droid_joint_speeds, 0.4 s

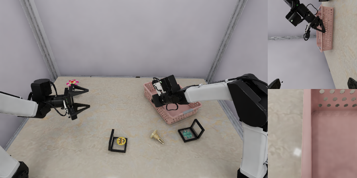R joints 35 113 72 -3 6 6, 439 -124 70, 64 31 -70, 43 -90 0, 40. L joints -3 92 37 37 71 107, 330 222 174, 25 -96 -10, -3 10 -99, 96. Camera -170 11 650, 77 -1 -64, 0 -100 2

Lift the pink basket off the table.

[0.00, 0.00, 0.00, 0.01, 0.01, 0.00, 0.63, 0.00, 0.00, 0.00, 0.00, 0.00, 0.00, 0.00]
